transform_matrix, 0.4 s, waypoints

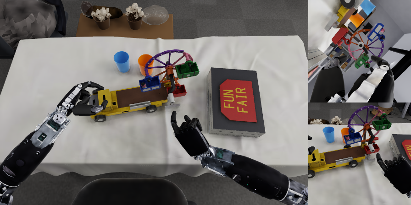R 349 -111 147, 97 23 -9, -9 68 73, 55, tips 29 2 146, 17 78 143, 2 26 75, -14 30 76, -32 34 79. L 407 134 187, 33 -91 -24, 94 31 9, 39, tips -16 17 142, -5 79 137, 6 33 70, 22 35 69, 39 39 69. Camera 112 -23 772, 42 0 -91, -1 -100 0
right matrix: -0.232 -0.093 0.968 0.349 0.695 0.681 0.231 -0.111 -0.681 0.726 -0.093 0.147; gripper: 0.055; thumb: 0.029 0.002 0.146; index: 0.017 0.078 0.143; middle: 0.002 0.026 0.075; ring: -0.014 0.030 0.076; little: -0.032 0.034 0.079
left matrix: 0.006 0.945 0.327 0.407 0.253 0.315 -0.915 0.134 -0.967 0.089 -0.237 0.187; gripper: 0.039; thumb: -0.016 0.017 0.142; index: -0.005 0.079 0.137; middle: 0.006 0.033 0.070; ring: 0.022 0.035 0.069; little: 0.039 0.039 0.069

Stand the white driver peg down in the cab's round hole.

right matrix: -0.356 0.055 0.933 0.334 0.861 0.407 0.304 -0.153 -0.363 0.912 -0.192 0.159; gripper: 0.062; thumb: 0.028 0.003 0.146
left matrix: -0.081 0.980 0.180 0.453 0.469 0.197 -0.861 0.037 -0.880 0.015 -0.475 0.175; gripper: 0.030; thumb: -0.016 0.020 0.141; index: -0.005 0.076 0.137
